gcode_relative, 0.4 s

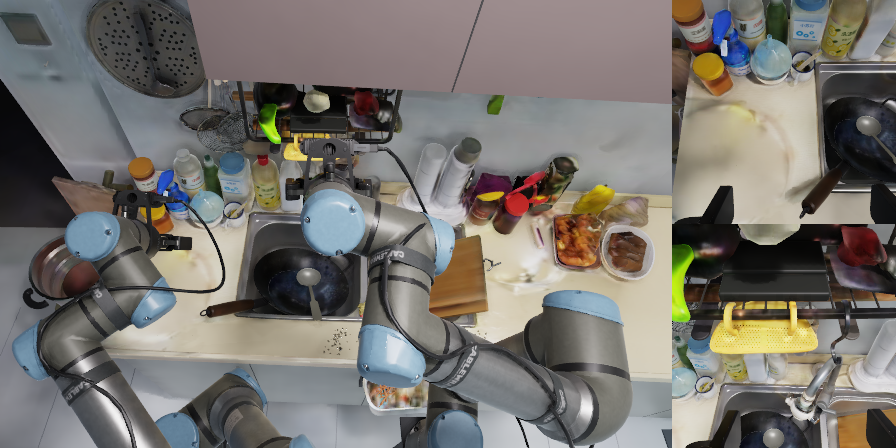R 390 -18 634, 74 -2 -68, -1 -100 2, 82. L 375 333 421, 47 -5 -88, -5 -100 3, 88. Camera -117 6 1314, 52 -4 -85, -1 -100 4

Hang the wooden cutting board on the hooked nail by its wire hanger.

T1 G91 G1 X-10.5 Y-112.6 Z-0.7 A1.1 B3.4 C-3.0 S82.5
T2 G91 G1 X-5.7 Y-109.1 Z-17.2 A0.8 B-0.6 C-11.1 S81.2
